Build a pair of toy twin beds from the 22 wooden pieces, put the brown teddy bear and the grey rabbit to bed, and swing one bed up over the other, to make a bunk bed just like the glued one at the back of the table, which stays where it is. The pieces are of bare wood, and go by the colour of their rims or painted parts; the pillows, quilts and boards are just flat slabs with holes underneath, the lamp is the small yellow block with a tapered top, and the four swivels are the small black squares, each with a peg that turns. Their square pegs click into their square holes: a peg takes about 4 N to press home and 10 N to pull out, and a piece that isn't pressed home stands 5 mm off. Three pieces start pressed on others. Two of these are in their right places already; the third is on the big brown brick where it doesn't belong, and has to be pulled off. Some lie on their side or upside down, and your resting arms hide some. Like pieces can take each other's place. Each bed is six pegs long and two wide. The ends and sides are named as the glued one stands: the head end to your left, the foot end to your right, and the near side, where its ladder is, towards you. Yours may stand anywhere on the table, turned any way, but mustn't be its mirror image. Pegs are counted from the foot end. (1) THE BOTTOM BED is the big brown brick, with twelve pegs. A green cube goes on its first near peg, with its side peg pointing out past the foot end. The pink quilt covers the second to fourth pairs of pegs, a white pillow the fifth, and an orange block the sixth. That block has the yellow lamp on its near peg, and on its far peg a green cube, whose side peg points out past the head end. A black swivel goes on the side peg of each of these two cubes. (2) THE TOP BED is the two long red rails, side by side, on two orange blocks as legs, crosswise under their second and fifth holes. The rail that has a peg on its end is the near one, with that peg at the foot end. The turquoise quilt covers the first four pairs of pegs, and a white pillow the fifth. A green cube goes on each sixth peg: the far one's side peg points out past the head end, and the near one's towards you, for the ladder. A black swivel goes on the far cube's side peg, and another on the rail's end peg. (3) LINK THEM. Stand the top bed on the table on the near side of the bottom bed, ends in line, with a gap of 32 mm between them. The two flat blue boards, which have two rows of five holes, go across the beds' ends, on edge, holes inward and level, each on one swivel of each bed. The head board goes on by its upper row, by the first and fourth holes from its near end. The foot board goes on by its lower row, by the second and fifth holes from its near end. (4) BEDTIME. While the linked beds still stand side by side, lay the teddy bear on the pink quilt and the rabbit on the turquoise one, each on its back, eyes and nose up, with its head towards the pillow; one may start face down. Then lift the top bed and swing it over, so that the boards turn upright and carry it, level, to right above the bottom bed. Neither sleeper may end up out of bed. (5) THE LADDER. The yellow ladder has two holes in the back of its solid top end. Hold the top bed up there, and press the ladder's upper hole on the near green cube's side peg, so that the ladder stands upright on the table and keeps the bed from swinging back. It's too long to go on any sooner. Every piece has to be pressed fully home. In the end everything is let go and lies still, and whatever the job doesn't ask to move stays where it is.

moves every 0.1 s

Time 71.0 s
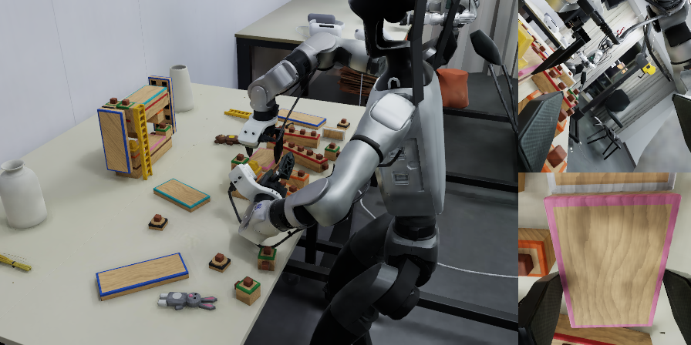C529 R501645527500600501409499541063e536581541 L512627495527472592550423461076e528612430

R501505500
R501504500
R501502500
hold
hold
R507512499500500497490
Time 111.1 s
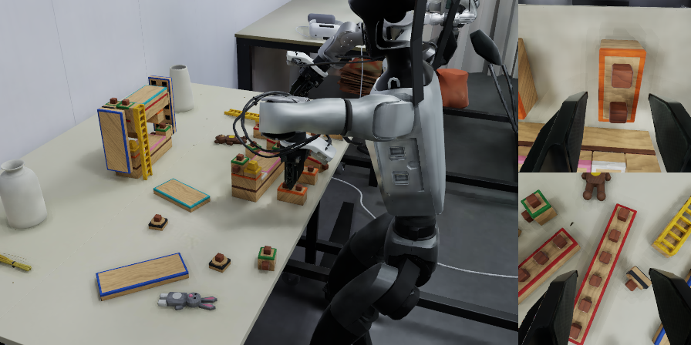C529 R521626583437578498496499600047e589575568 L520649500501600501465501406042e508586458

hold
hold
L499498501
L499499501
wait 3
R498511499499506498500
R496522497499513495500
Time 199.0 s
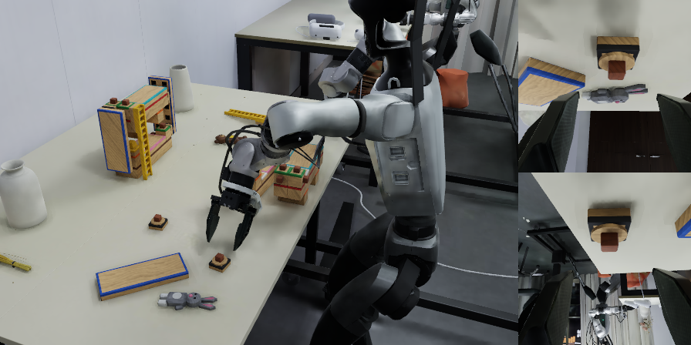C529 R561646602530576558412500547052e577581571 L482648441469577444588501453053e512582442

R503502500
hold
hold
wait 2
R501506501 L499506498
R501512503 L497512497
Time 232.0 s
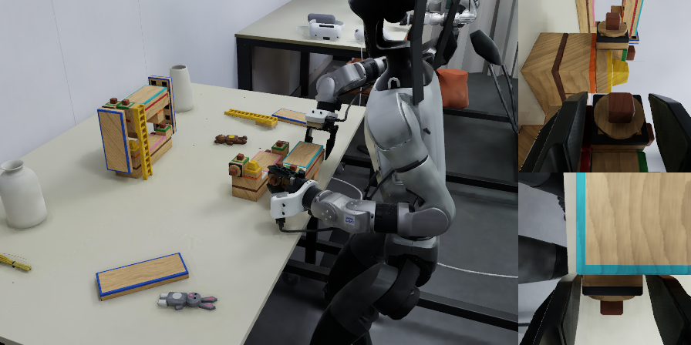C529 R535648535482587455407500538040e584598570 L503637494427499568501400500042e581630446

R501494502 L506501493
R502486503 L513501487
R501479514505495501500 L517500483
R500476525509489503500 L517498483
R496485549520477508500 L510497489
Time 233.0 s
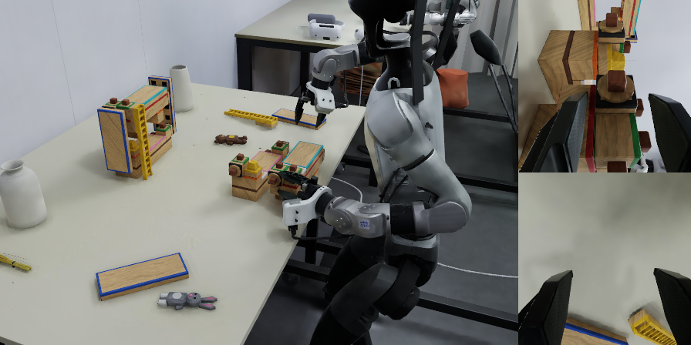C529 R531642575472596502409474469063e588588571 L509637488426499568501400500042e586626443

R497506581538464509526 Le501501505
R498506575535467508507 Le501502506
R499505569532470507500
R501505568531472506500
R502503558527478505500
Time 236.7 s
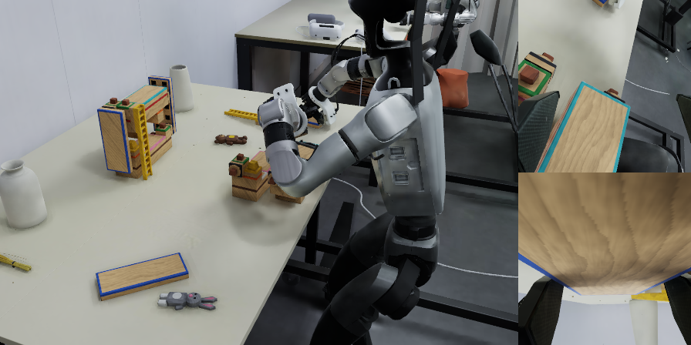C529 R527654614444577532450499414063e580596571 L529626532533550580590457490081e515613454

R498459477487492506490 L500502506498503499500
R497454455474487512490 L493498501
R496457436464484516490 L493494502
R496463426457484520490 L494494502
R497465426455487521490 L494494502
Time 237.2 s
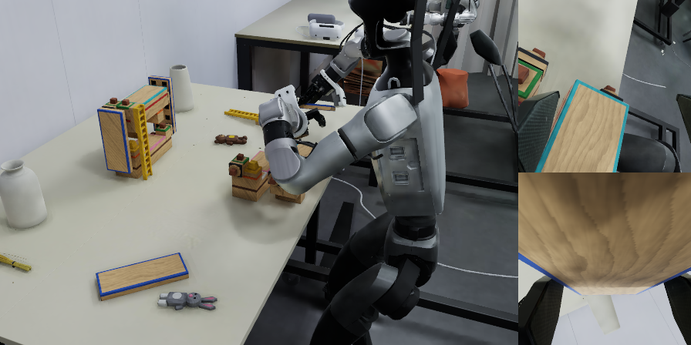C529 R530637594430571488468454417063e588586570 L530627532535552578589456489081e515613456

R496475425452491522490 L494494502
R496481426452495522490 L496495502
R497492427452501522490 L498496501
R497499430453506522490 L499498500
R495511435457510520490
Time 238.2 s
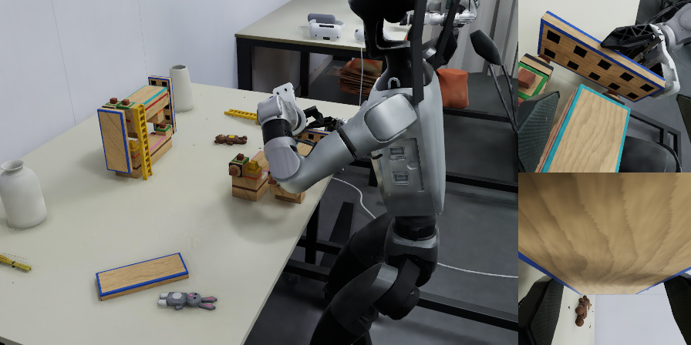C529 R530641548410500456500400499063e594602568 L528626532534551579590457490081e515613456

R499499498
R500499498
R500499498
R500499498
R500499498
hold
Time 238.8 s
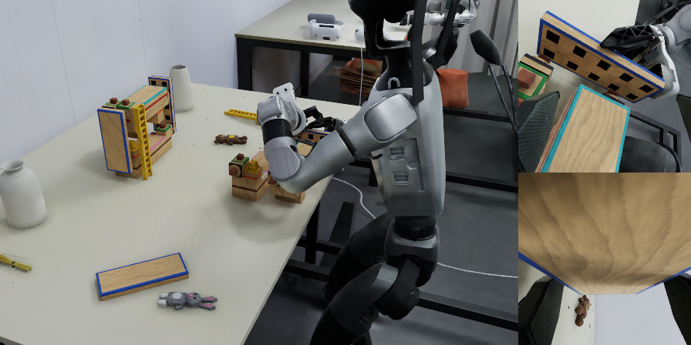C529 R530640548410500456501400499063e594602568 L528626532534551579590457489081e515613456

hold
hold
hold
R499499498
R498499497
R497499496
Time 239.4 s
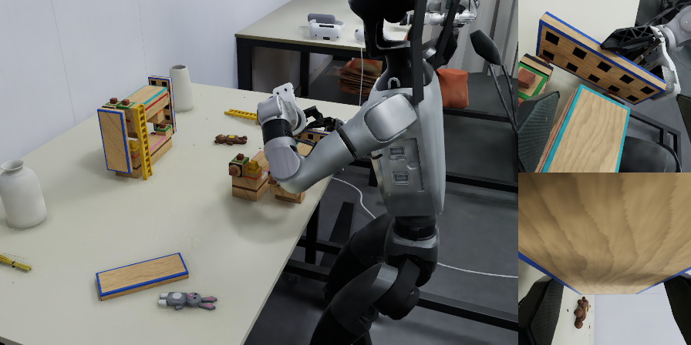C529 R529640547410499456501400500063e594602568 L528626532534551579590457489081e515613456

R497499496501500501490
R498499497
R498499499
hold
hold
R499499498
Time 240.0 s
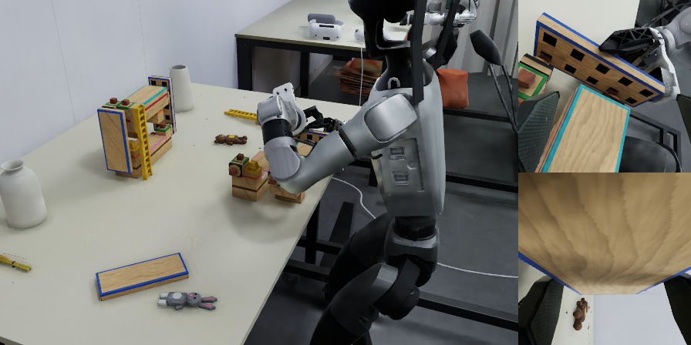C529 R529640546410499457502400500063e594602568 L528626532534551579590457489081e515613456

R498499497
R498499497
R498500497
R498499497
R498499496
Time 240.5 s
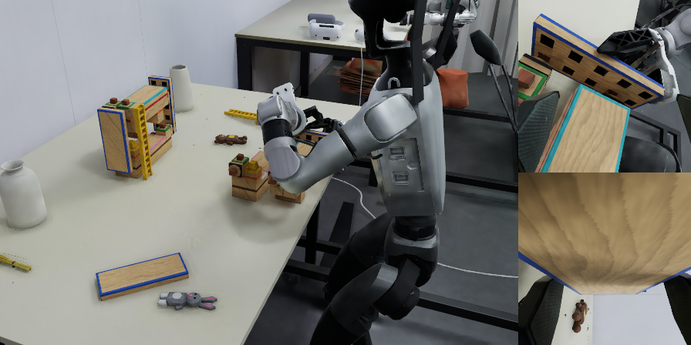C529 R528640545410499457502400499063e594602568 L528626532534551579590457489081e515613456

R499499496
hold
hold
hold
hold
L494497488501501501500
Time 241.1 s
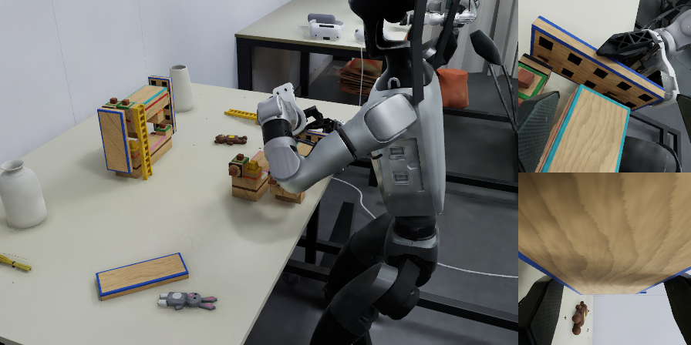C529 R528640545410499457502400499063e594602567 L528626532534551579590457489081e515612454

L488494475502502502500
L478493455504503505500
L475493443506505506500
L467497436509505510500
L466499436511507512500
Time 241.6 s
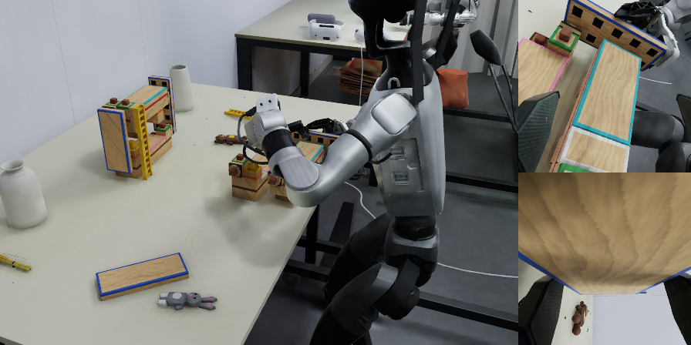C529 R528640545410499457502400499063e594602567 L517624509534547581592464483081e520608436

L467509440514509515500
L466518442515510516500
L470535457516510519500
L474549470515509520500
L487551488510507515500
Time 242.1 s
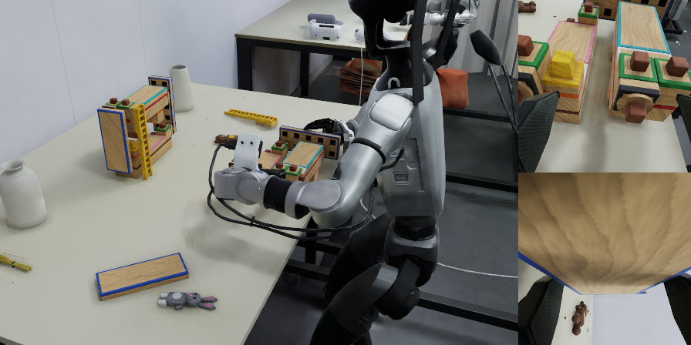C529 R528640545410499457502400499063e594602567 L504636491535534587594492466081e529613430

L496549497505505510500
L501529500501503506500e497508511
L502515499e497500503
L502505498
hold
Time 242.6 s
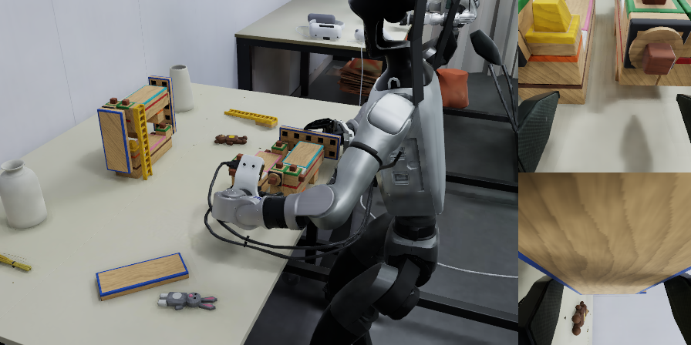C529 R528640545410499457502400499063e594602567 L504646491536535586592500461081e528618434

hold
hold
hold
L501500501
L502500503
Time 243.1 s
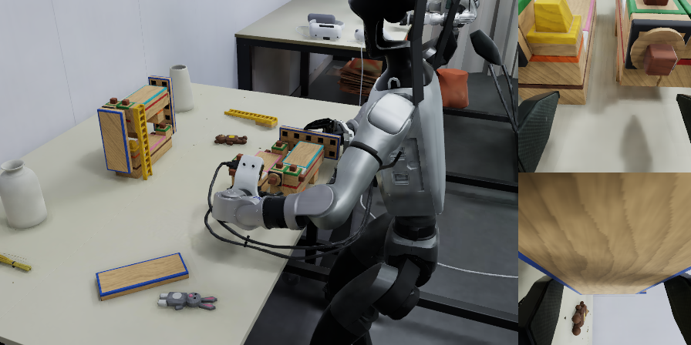C529 R528640545410499457502400499063e594602567 L504646491536535587592500462081e528618434

L504500507
L506501510
L506502509
L505502508e497496499
R499499491498498500490 L507501508501502499500e497496500
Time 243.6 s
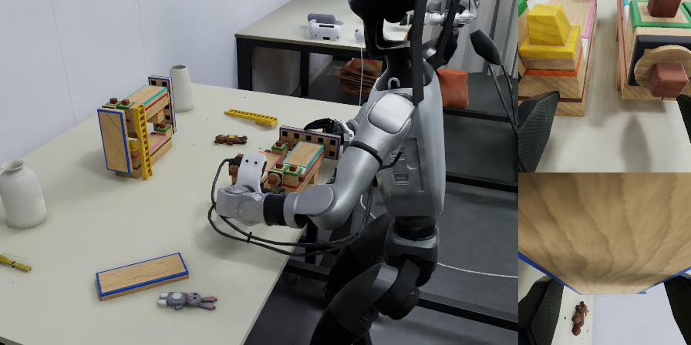C529 R528640544410499457502400499063e594602567 L505646495535535587593500462081e528617434

R497497482496495501490 L509497509503504499500
R498496480495494502490 L509495510505504499500
R499495476493493502490 L510494512505505499500
R501495479494494501490 L509494511505505499500
R501495480494494501490 L508495510505504500500
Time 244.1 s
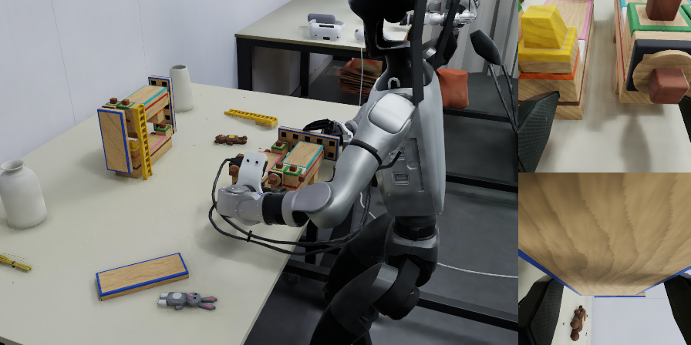C529 R527640543410499456502400498063e594603567 L506646495536535586592500461081e527616434

R501495481494494501490 L508495511505504500500
R501495481493494501490 L508495511505504500500
R501495482493494501490 L505495511505502499500
R500495484493495501490 L502494511505500499500
R500495484493495501490 L503495511505500499500
R500495484493495501490 L504494511505501499500
R500495484494495501490 L504494511505501499500
R500495484494495501490 L504494511505501499500
R500497490495497501490 L502496507503500500500
R500499495497499500490 L501499503501500500500
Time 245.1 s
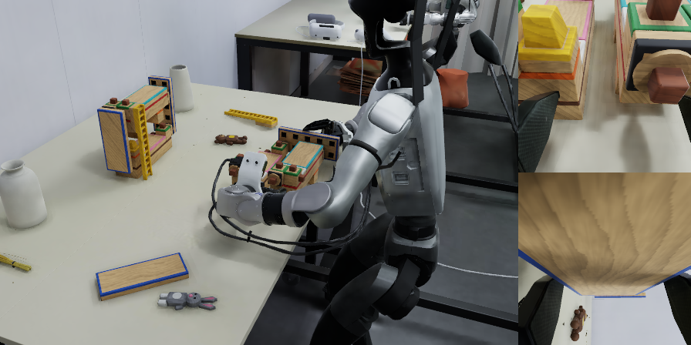C529 R527640543410499456502400498063e594603567 L506646495536535587592499462081e527616434

R500500498498500500490 L501500502
R499501500500501499490 L500500500500500500500
R499501500500501499514 Le497495499
R499500500499501500511 Le497495499
R499501500499501500508 L502500501
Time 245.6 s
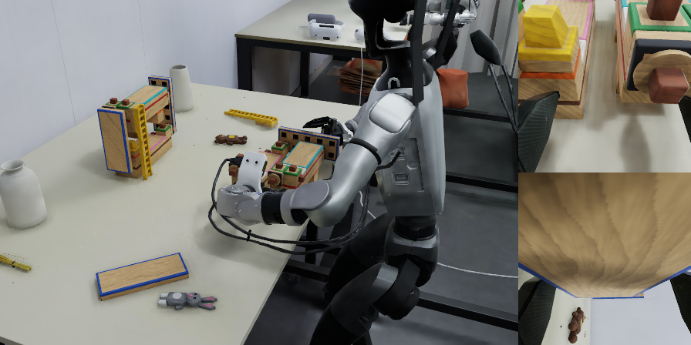C529 R527639543410497456503400499073e594603567 L506646495536535587592500462082e527615433

R500503501
R500504501
R500504501
R500504501 L499500497
R500503501 L497500493
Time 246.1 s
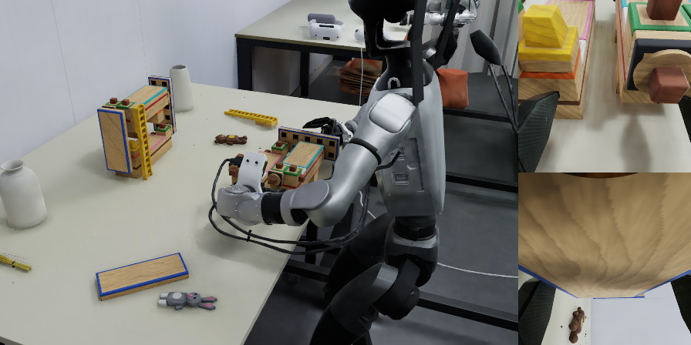C529 R527639543410498456503400499073e595603567 L506646495536535587592500462082e527615433

R508502505 L495495488
R516502508 L493490485
R522501510 L493488487
R523500510 L494490489
R515500505 L496493494
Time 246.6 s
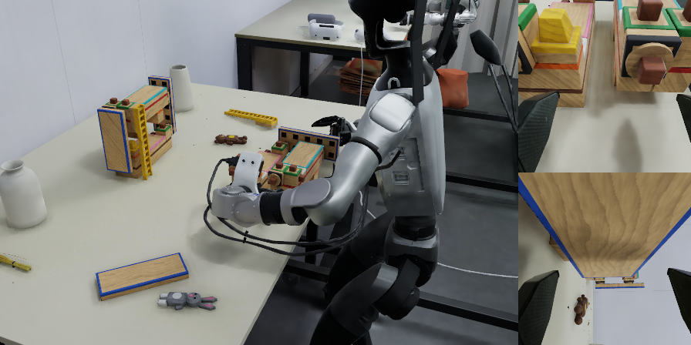C529 R533640547409498458502400500073e596601567 L504643490536534587592499462082e527613432

R508500501 L497496496
R503500499 L498498498
R503501499 L498498498
R502501499 L498498498
R502501499 L498498498
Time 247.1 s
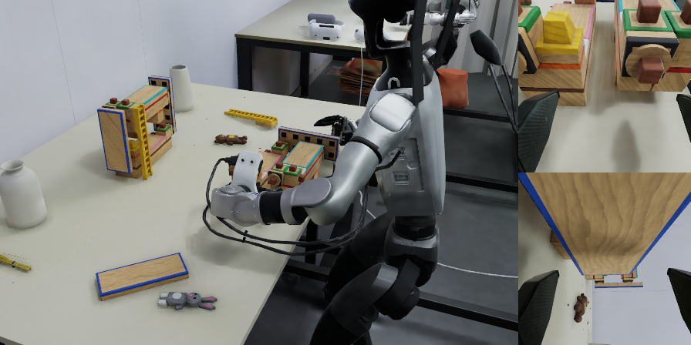C529 R534640547410498457502400500073e597600567 L504642490536534587593500462082e526613431

R502501499 L498499499
hold
hold
hold
hold
L492501491492501506500
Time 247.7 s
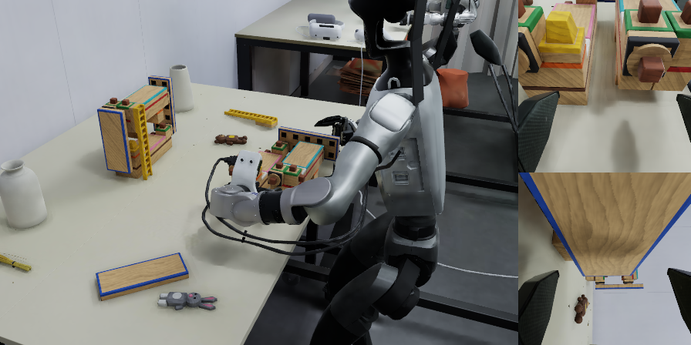C529 R535640547410498457502400500073e597600567 L503642489535535587593500462082e526612431

L483503482484502511500
L470508466470504521500
L463512456462505528500
L457514448457506533500
L456514445457507535500
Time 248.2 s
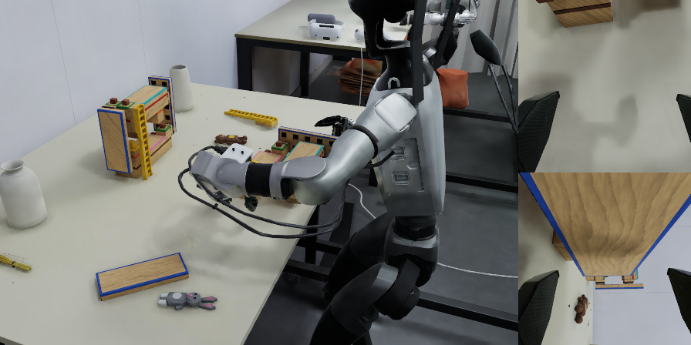C529 R535640547410498457502400500073e597600567 L487643473518580557586515452082e521601431

L454513445458509536500
L453511444459511537500
L452509444459515537500e498485499
L452508443459517536500
L452508441457519534500
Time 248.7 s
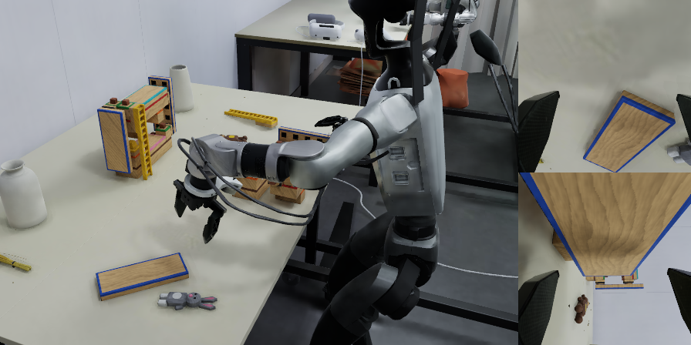C529 R535640547410498457502400500073e597600567 L466647450472596504563522425082e520594430

L450506442457521533500
L457502450464518527500
L465501460471515520500
L480500477483509511500
L491501487490504505500
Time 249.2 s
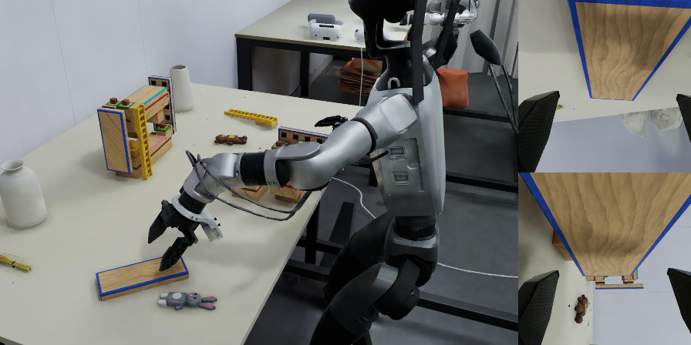C529 R535640547410498457502400500073e597600567 L451648433442578478540503408082e519596431

L497499495496501502500
L498500496
L499501497
L499500497
L500500498
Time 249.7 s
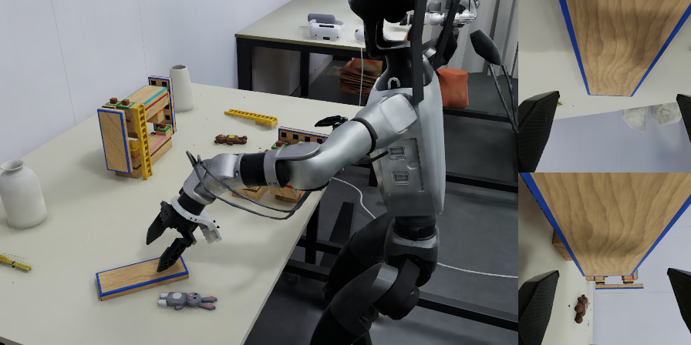C529 R535640547410498457502400500073e597599568 L451648432441577476539502408082e519596431

hold
hold
hold
R498486504498498494500 L498506499
R497472509496497489500 L496512499
R488453509490495478500 L494520497
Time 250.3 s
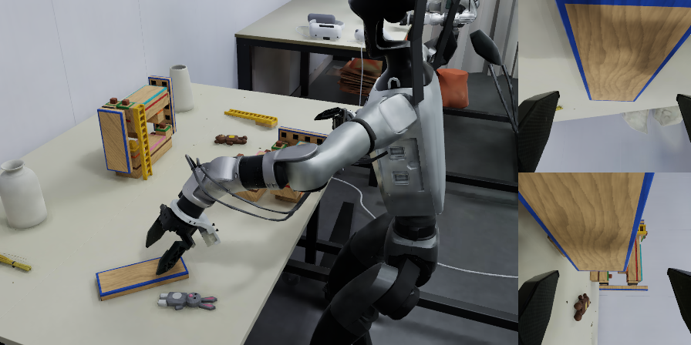C529 R535634549412508454491400499073e596592568 L450650433441577476539501408082e519597433

R481443503484494470500 L492522495
R478447494481494469500 L493518493
R479457487481495472500 L495512492
R479469486484496476500 L497506496
R479472487487496480500 L498504498
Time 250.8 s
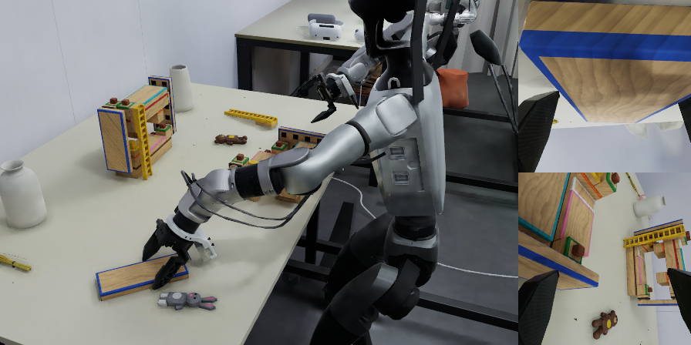C529 R526618547427536442447416514073e592577568 L448657431441577476539501408082e517601437

R476476483488496480508
R473479480488496478508
R469484472486496474505 L500500500500501500460
R467490466485495470500 L500500501500501500460
R462500455485494465500 L500500501500501500460
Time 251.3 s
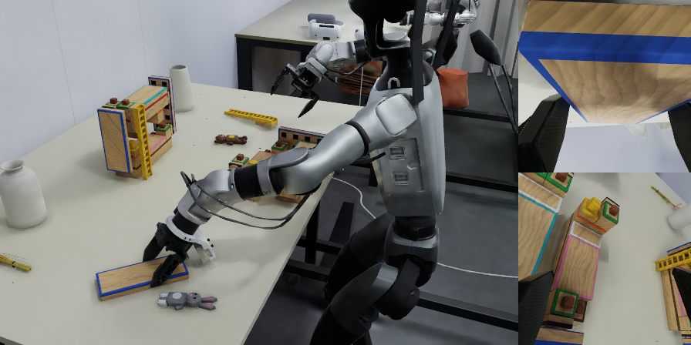C529 R512612534449547428420443520080e581588570 L447657431440576476539501408064e516601437

R459509449486494461500 L500500500500500500460
R457524446487495460500 L500500500500500500460
R458531443488496463500 L500500499500500500460
R466530454491498473500
R473524466495499482500
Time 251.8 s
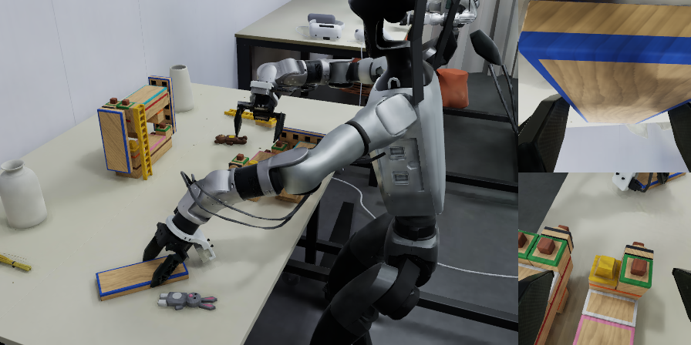C529 R495624509482551416402494518080e550599559 L447657431440576476539501408064e517601437

R484511486498500492500 L501494500
R490499495 L501487501
R496492499 L509477512509504500490
R497490495499498503500 L516468523518507500490
R498489494499498503500 L529467542533513500490
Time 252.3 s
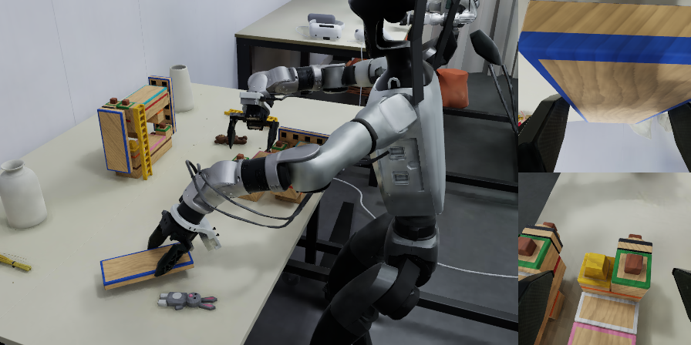C529 R493628508484552416402501519080e546601554 L452649433440579487534511407064e521595430

R498489495499498503500 L538472562544519499490
R498491496 L543475569550521499490
R499494498 L542474573552521500490
R499497498 L541477568552520501490
L542481565552519501490
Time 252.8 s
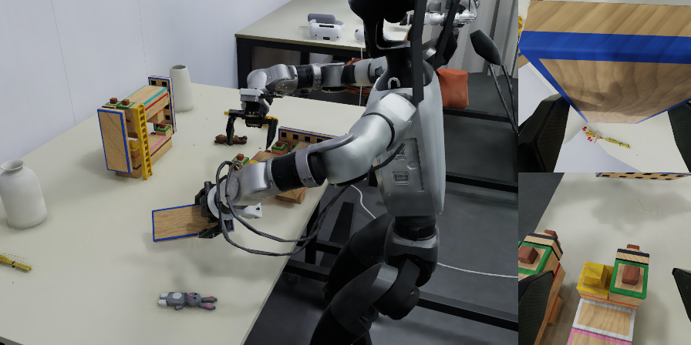C529 R492626507484551416402499518080e545600554 L471642460448564557510571430064e531588421

L542487561551518500490
L542492557550518500490
L542501553546517500490
L539507546541515500490
L528507532527510500490
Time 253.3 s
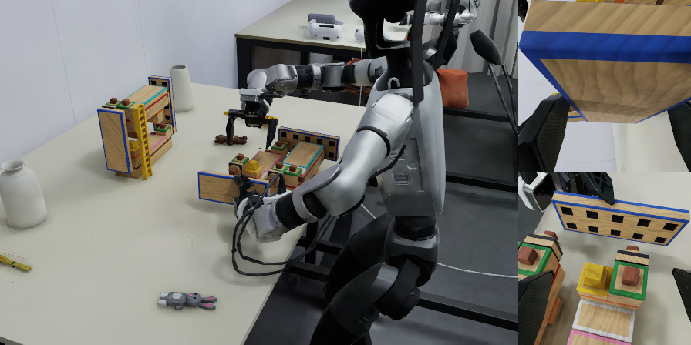C529 R492626507484551416402499518080e545600554 L489641486469508595500600492064e530602423

L519506521515506500490
L507502507505501501490
L503501503
hold
hold
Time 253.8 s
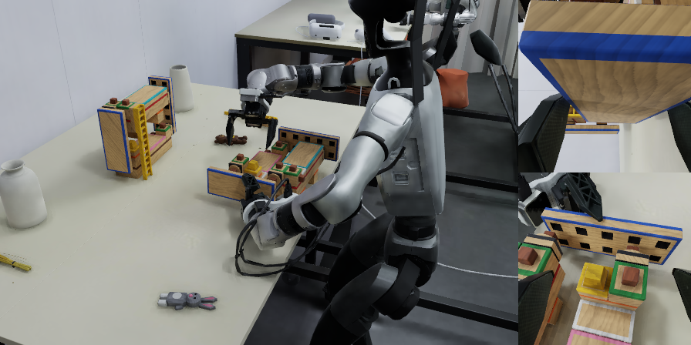C529 R492626507484551416402499518080e545600554 L492642489472500596499600499064e530608425

hold
hold
hold
hold
hold
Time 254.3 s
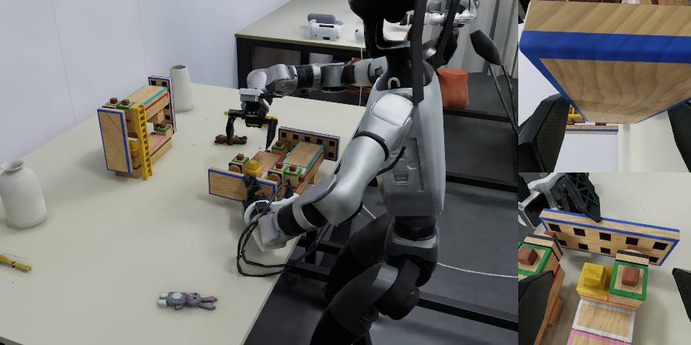C529 R492626507484551416402499518080e545600554 L493642489472500596500600500064e530608425

hold
hold
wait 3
L501500502
L501500505
L502500506500500499490
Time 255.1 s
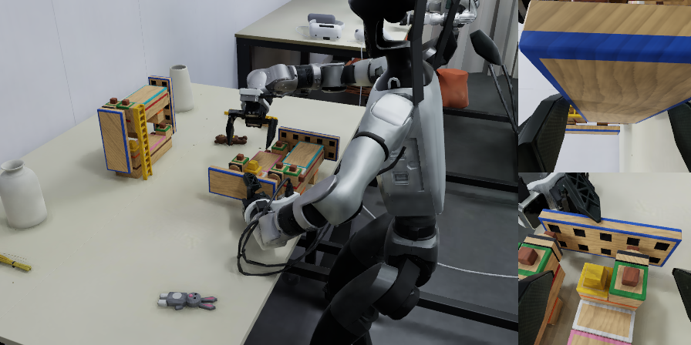C529 R492626507484551416402499518080e545600554 L493641490471499596500600501064e531608425

L502500506
L501499504
hold
hold
hold
